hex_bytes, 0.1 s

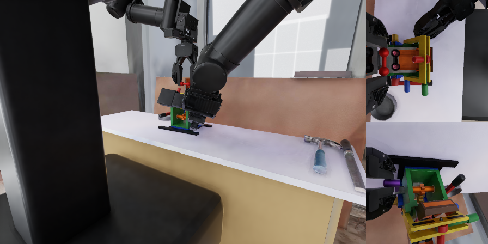R 49 177 721, -2 44 90, 28 -86 43, 15. L 12 44 815, -3 100 -6, -84 1 55, 51. Camera 231, 0 25 97, 100 0 0

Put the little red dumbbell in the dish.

800800800800800800DAF7C286977380D7E3870DEC
